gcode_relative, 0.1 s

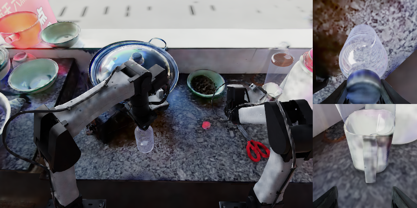R 434 -400 87, 56 -73 -39, -80 -59 -5, 57. L 255 74 181, 0 -1 -100, -79 -62 1, 34. Camera -116 9 791, 60 2 -80, 2 -100 -1

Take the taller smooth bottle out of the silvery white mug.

T1 G91 G1 X0.0 Y0.4 Z0.4 A0.1 B-0.1 C0.2 S55.7
T2 G91 G1 X0.0 Y0.0 Z0.0 A0.0 B0.0 C0.0 S24.8
